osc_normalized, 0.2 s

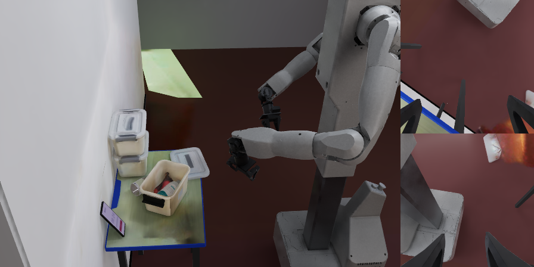R 272 -184 136, -13 78 -61, 98 17 1, 42. L 487 205 184, -22 -18 -96, -63 77 0, 89. Base. Camera 766 1586 1351, -5 -82 -56, -100 6 0

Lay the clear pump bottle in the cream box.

[0.000, 0.000, 0.000, 0.000, 0.000, 0.000, 0.08, 0.000, 0.000, 0.000, 0.000, 0.000, 0.000, -0.98, 0.062, 0.000, 0.000]
